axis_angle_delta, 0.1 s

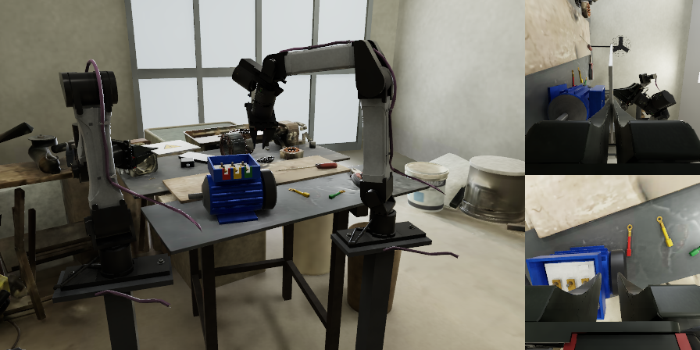R 313 -80 197, 58 0 -81, -8 -100 -6, 24. L 352 221 188, 64 -77 -1, 2 1 100, 4. Camera -779 217 484, 91 -26 -32, -27 -96 0

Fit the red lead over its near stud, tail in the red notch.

right position: 2.4 -1.4 0.0; rotation: 0.30 0.93 0.22 5.5; gripper: 2.4
left rotation: 0.48 0.27 -0.83 0.1; gripper: 0.0
